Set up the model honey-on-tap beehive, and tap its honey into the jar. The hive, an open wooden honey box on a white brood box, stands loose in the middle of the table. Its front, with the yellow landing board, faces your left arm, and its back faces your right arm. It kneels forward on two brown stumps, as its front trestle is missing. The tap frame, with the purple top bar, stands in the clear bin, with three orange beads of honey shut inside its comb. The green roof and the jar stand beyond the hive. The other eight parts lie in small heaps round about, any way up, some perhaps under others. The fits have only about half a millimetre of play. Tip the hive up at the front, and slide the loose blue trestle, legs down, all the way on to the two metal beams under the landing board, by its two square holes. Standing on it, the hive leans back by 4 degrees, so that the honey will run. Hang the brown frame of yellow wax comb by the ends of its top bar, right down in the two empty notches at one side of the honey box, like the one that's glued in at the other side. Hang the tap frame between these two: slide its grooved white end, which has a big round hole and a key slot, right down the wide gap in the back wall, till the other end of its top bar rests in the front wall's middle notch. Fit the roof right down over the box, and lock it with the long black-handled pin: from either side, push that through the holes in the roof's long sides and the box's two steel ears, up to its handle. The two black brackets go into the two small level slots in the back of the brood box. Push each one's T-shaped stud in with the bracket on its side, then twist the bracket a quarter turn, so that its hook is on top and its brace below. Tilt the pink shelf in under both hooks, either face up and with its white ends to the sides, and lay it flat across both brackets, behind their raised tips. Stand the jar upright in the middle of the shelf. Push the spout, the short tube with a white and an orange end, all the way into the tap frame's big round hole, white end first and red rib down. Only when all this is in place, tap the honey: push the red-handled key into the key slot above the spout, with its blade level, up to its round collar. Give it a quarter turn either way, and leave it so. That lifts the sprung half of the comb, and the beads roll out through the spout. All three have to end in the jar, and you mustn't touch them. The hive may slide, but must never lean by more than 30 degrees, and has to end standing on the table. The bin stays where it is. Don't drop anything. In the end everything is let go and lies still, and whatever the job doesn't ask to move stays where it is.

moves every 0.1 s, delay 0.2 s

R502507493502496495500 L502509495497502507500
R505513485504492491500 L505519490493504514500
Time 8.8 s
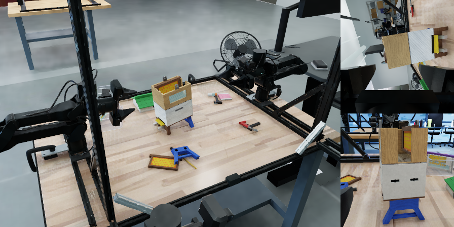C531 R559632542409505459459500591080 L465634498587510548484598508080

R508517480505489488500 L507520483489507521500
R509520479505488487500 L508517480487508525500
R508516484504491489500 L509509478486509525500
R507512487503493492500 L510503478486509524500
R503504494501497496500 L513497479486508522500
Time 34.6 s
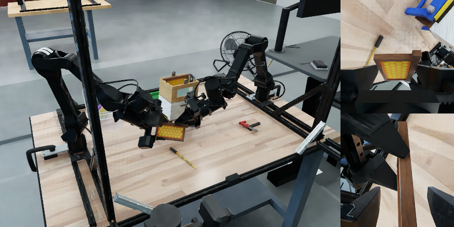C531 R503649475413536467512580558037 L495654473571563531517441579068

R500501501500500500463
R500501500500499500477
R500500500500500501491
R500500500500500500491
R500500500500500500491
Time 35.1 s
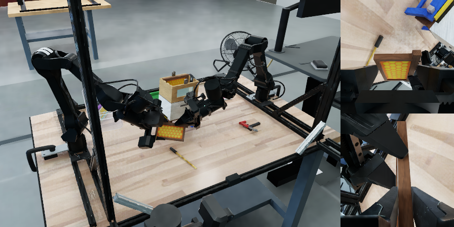C531 R503650475413536467511580559010 L495654473571563532517441579068

hold
L500501500500500500514
L500500500500500499513
L500500500500500500510
hold
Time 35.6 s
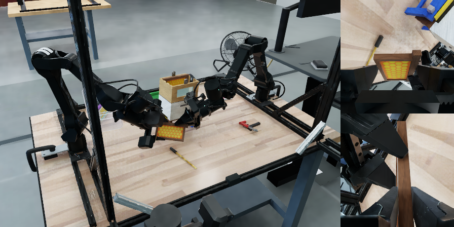C531 R503650475413536467511580559010 L495653473572562531517441579078

hold
hold
hold
L493495498
L487490495
L477488502494493500500
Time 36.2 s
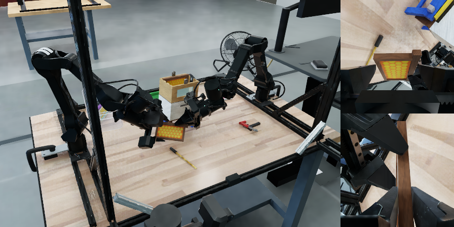C531 R503650475413536467511580559010 L494653473571563531517441579079

L471489511488486501500
R508494501 L466491527484478502500
R516487503501499500491 L465491537482473501500
R523475507504498500491 L465491543484472499494
R525466511507497500491 L466491544487474499494
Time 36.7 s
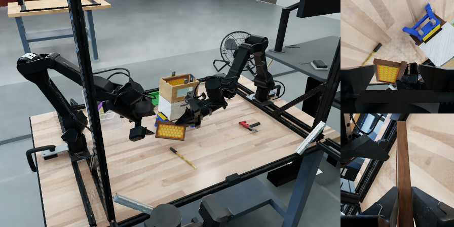C531 R506647476413536467511580559010 L479647481561570537494457590079

R517458516512495500491 L466491543490476499492
R509453519516494500491 L465491542491476498500
R500451523519493500491 L465493540493478496494
R497453525519491500491 L465494539495479496500
R495456529520490500491 L465497536496480496495
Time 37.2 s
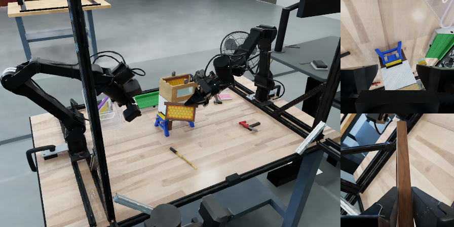C531 R512626484416544468505565576010 L462643503544576548453475584069

R496457531520489500491 L464497535497480496500
R499460534520488500491 L464500533497480496494
R501462538519487501491 L463502532498481496500
R504467541519484502491 L462505530498481495494
R506471542520482503491 L461507529499480495500
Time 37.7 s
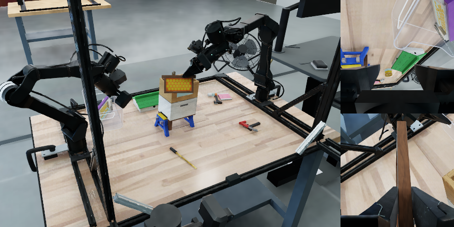C531 R510605500422555468488537592010 L443643519531576557425483564061

R509486539520479506491 L460512527498480494500
R511499536519477509491 L460516524498480493500
R509514522513482509491 L465517519498482493500
R507520511508487508491 L471517514498485494500
R505519503504492505491 L479514509498489495500
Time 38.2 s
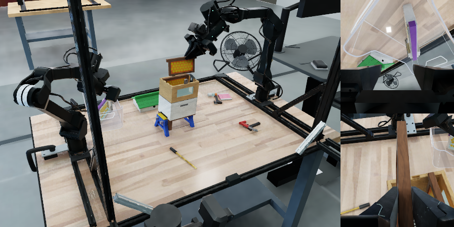C531 R515599518429558459453505588010 L424649532518575563406494535058

R503514502502495504491 L485512506499492496500
R502507500501497502491 L493506502499496497500
R501502500 L498503500
L500499500
hold
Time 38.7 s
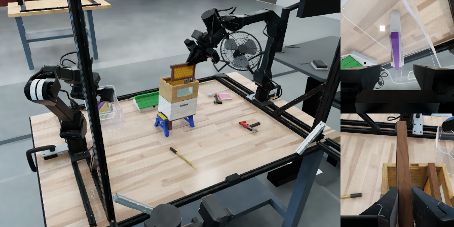C531 R516606519430556456446500584010 L417654534515576564403500522058

hold
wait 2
R499508500
R498516500
R498524499
R498527499500500499491
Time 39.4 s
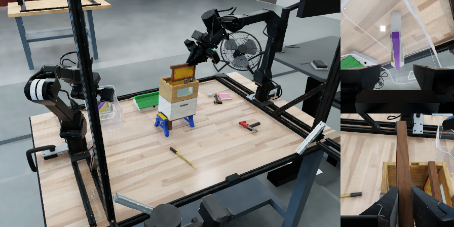C531 R516608519430555455446500584010 L418653534515575564403500523058

R499526499
R499523499501500498491
R499517499
R499514499
R499507499
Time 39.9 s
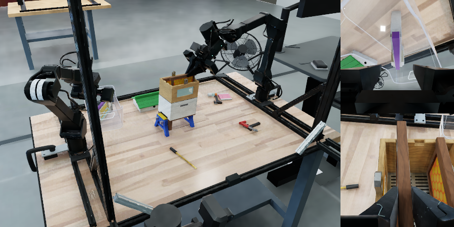C531 R515619519431557456446500584010 L418653534515575564403500523058

R499503500
hold
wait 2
R500504500499500499491
R500506500
R500507499498500499491
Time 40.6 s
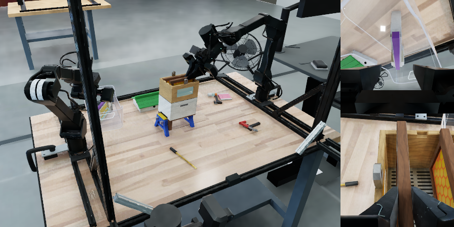C531 R515621519431557456446500584010 L418653534515576564403500523058

R500504499
R500504499499500501491
R499504499499500502491
R500505499498500502491
R500504500498501502491
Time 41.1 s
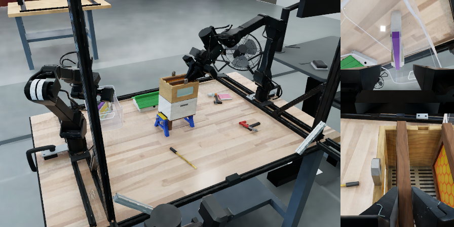C531 R515624519430556454446502584010 L418653534515576564403500523058

R500503500
R500503500
R501502500
R501502500
R500503500
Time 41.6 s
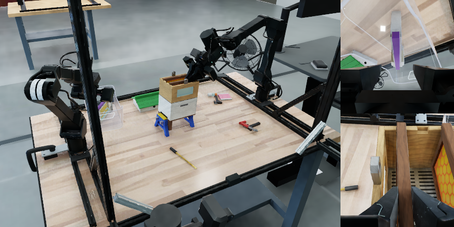C531 R515624519429553454447502585010 L418653534515576564403500523058

R500503500
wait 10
R500502500500500500514
R501502500500500500508
R501501500500500500506
hold
hold
hold
R503492501
R506484502
R507477517499502501500
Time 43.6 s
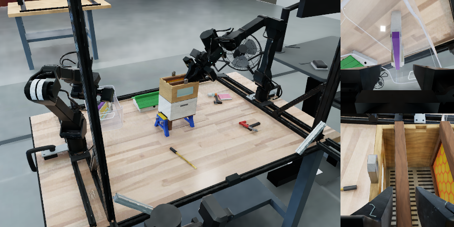C531 R515624519429553454447502585017 L418653534515576564403500523058

R507473531497506502500
R496482543496511503522
R485491546494514503522
R475499545493515503531
R470500542493515503520
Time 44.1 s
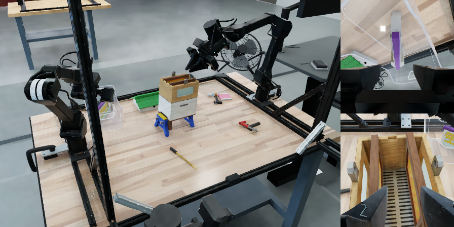C531 R515616534423550461458505590037 L418653534515576564403500523058

R467502537494514504528
R465502533495513505518
R466498525496510506516
R468495518496507506507
R475494510498504505500
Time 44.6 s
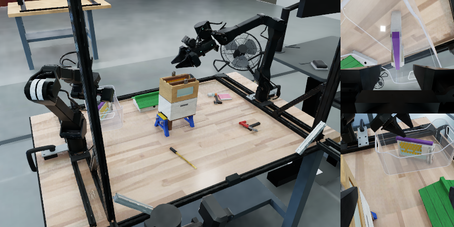C531 R499618551412541475478513597075 L418653534515576564403500523058

R481494505499503504500
R490495502
R496496502
R499497501
R499497501
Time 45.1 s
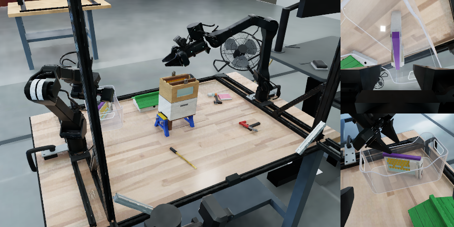C531 R491617553410537478482514597079 L418653534515576564403500523058

R499497502
R499497502
R499497501
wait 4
L501508506500499501490
L503516512500499500490
L503518514500499500490
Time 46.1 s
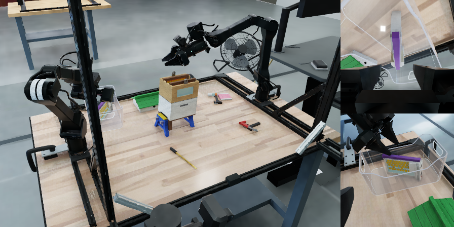C531 R491616553410536478482514597079 L418654535515576563403501523055

L501517514500498500495
L502513510
L501509507
L500505504
L500502501
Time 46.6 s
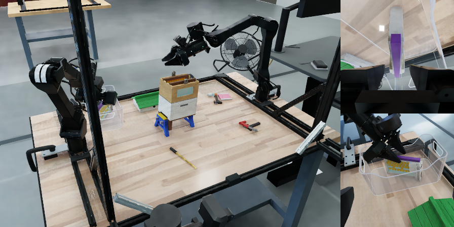C531 R491616553409536478482514597079 L419662541514576564402500521045

L500500500500500500463
L500500500500500500463
L500500500500500500476
L500500500500500501490
L500500500500500500490
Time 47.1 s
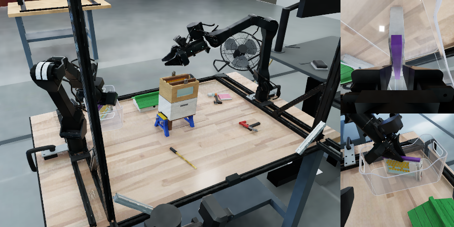C531 R491616553409536478482514597079 L419662541514576564402500521019

L500500500500500500490
hold
hold
hold
R509501508497501496500 L500490500
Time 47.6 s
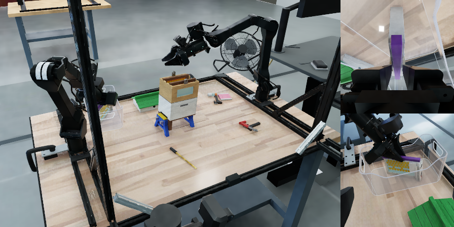C531 R491616553409536478482514597079 L419662541514576564402500521019

R518501516494502492500 L499480500
R534500517494505491500 L499468499
R546499512496506492500 L499462499501499500490
R552499498507506499500 L500451496503497499490
R552499488516506505500 L499443494504495498490
R546499482522505511500 L506440493504497497490
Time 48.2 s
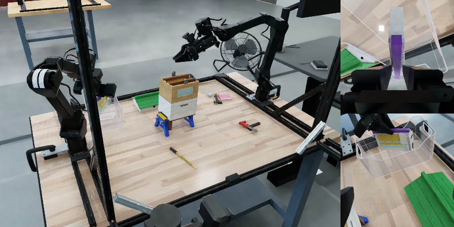C531 R509616558412545483491520598079 L419647540513575565402500519019

R540498481524504515500 L514441493503501497490
R535497480523504516500 L523445494502505498490
R533496481522505516500 L527446496501508499490
R532497481519505515500 L534450497500511500490
R532499482517506515500 L538454497499512500490
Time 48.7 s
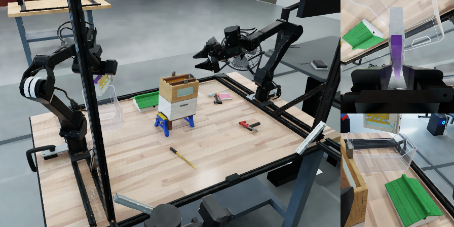C531 R528614548403524504498477597079 L427618538518572567403503522019

R529501477515505513500 L544459497499515500490
R526503473513504510500 L547463498499515501490
R516508466511502506500 L551470498498516501490
R508511461510500504500 L554473497498517501490
R498512463507498502500 L555480495498517502490
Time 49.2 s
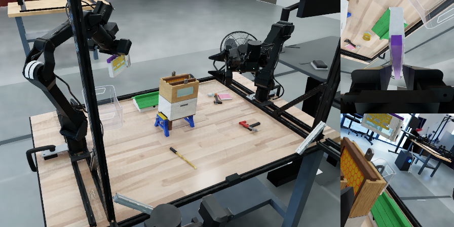C531 R541614535401501513511453587079 L449599537533574559411503546019

R493511467505498501500 L558484493498517502490
R491510476504498500500 L559490490498516502490
R493507482503498500500 L558494489499516502490
R496504491 L557500487499515503490
R499501496 L558504485499515502490
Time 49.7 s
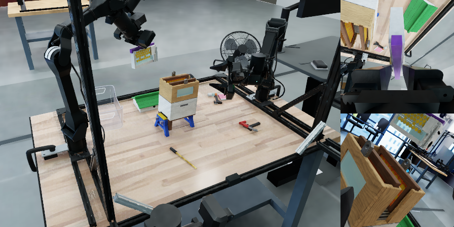C531 R539620521400498510509445583079 L478592534545577545428502569019

L555510483499513502490
L553513483499513502490
L544516487499510502490
L536517491500507502490
L525515496500503501490
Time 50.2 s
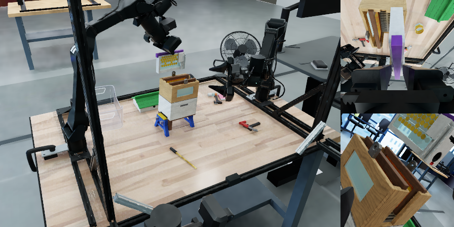C531 R539620520400498509509445583079 L505598527550580532445501584019

L517512501
L508507502
L502503501
hold
hold
